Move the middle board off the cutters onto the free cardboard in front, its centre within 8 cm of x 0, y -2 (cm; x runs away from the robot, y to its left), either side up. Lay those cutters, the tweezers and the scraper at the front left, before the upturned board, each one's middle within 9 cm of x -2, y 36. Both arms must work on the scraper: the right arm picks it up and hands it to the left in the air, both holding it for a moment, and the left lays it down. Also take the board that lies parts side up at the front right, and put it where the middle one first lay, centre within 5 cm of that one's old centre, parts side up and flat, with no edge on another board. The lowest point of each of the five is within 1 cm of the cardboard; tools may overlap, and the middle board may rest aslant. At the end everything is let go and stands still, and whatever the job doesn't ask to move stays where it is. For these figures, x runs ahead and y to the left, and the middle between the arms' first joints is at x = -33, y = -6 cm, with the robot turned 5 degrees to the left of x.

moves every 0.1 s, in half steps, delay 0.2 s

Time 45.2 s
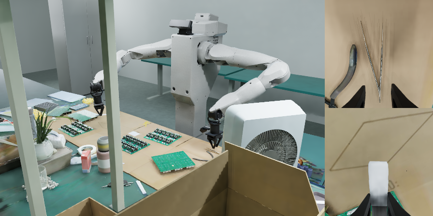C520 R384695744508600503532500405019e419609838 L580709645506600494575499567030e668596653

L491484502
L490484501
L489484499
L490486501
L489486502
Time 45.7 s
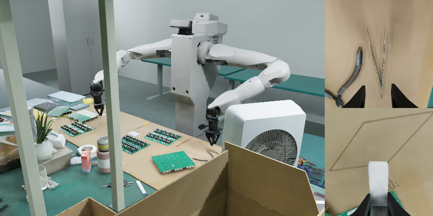C520 R384695744508600503532500405019e419609839 L578706646506600494574499567030e668595653

L490486501
L493492498
L496496498
hold
hold
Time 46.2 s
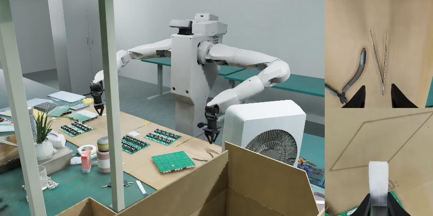C520 R384695744508600503532500405019e419609839 L577703647506600494574499567030e667595653

hold
R521498487498506489490 L477492507507500507518
R542494475495512480490 L455486516515500514518
R557492468494514476490 L438480521520500522511
R561490464493514474490 L432478521521500524500
R564490461494514473490 L438478524522500521500
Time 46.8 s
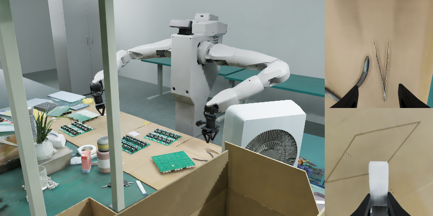C520 R390694741520598499524494403019e419610838 L569701650498600503574500567047e667596652

R564492461494516473490 L435480524520500522500
R566492460493516471490 L434480522521500524500
R567492464493514471490 L437480522523500522500
R567494467494514473490 L435480521522500521500
R567494464494514473490 L432480521520498522500
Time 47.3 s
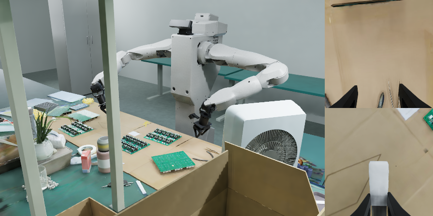C520 R405691732543590488506484402019e419611836 L554695658479595524574500567048e664599650

R569492463492516473490 L432480523521498524500
R569492463493516471490 L435480524523500522500
R570494467493514471490e510528499 L437480522522500521500
R568496465493514471490e511532498 L432478523521500524500
R574498466493516468490 L434478525521500524500
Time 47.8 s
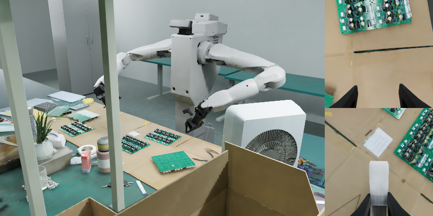C520 R420687723560576474486478403019e420615836 L538690664462583542574500567048e659604648

R575502470494514470490 L435480524523498522500e477544499
R573498467493514471490 L435482524523498522500e476550500
R571494465493514471490 L436486533526500523500
R573494467494514470490 L440492541527500518500
R573494467494514470490 L440488535526500520500
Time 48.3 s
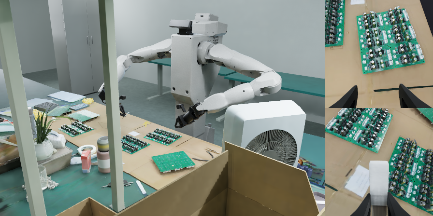C520 R437685714572556459466477409019e422620836 L521682669446564555573503568048e653613646

R571494465493516471490 L438482529523500522500
R571494465493516471490 L436482525523498522500
R573492467493514471490e521542500 L436482528524498521500
R573492467493514471490e524546497 L436482528524500521500
R575494467493514468490 L435482529523500522500
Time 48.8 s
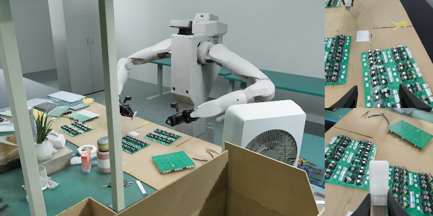C520 R452682705576535445448482417019e425626836 L506678677437540567573501568048e644625646

R578500473496512469490 L436480528523498522500e457564518
R551502481497508481490 L462490521515500514500e474546516
R543496482497506484490 L471496521515500511500
R542494481495508483490 L472496520515500511500
R541492479495510483490 L465494515515498511500
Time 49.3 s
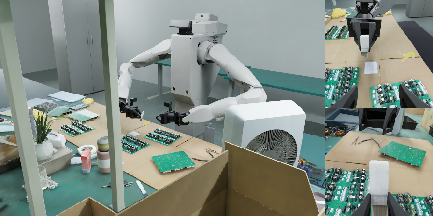C520 R466681698575516436436492423019e430634835 L493672681432519571573502569048e635636648

R535496488495504488490 L474496516511500509500
R532496490496502490490 L481496512510500508500
R525494489496504490490 L483498508508500506500
R522496488498504491490 L484498506507500505500
R522496491496502493490 L484496506505500506500
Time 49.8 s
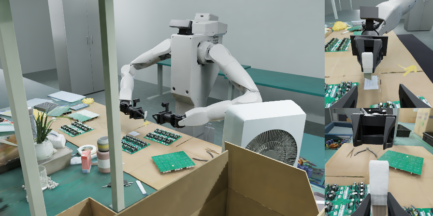C520 R471680694571507430430496429019e432638834 L487671685431507572572501569048e630642650

R522494491496502493490 L487496506505500506500
R522494491496502493490e516520499 L488498505507498505500
R522494491496502493490e516520499 L488498505507500505500
R520500495497502494490 L491500505
R514500498 L494500503
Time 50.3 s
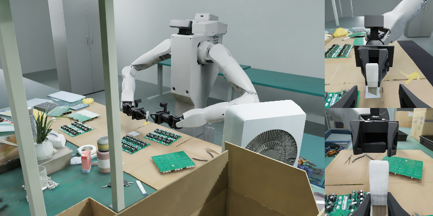C520 R474679692569502428428499431019e434641834 L484669686431501573573501569048e627644651

R507498499
R504498499
R504498499
R504498499
R504498499
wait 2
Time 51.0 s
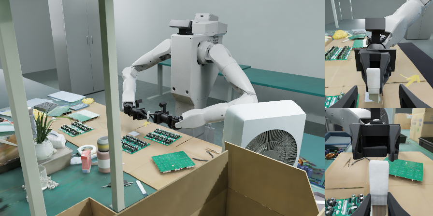C520 R476679692569501428428499431019e435642834 L483669687431500573573501569048e626646651

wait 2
L485506508
L474510516
L472508517
L476502519
L481504517
L482504513
